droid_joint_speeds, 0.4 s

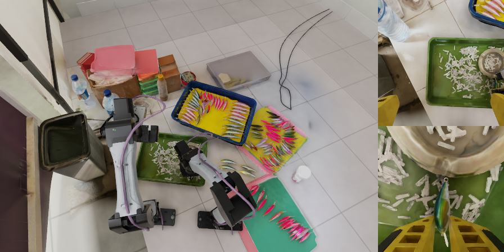R joints 36 87 48 -46 2 24, 206 -7 38, 8 1 -100, 21 -98 1, 15. L joints 14 76 97 -84 5 12, 267 199 308, 45 2 -89, 1 -100 -1, 94. Camera -84 -6 994, 50 2 -87, 6 -100 1

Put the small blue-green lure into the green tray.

[0.00, 0.05, -0.07, 0.12, 0.00, 0.00, 0.90, 0.00, 0.00, 0.00, 0.00, 0.00, 0.00, 0.00]
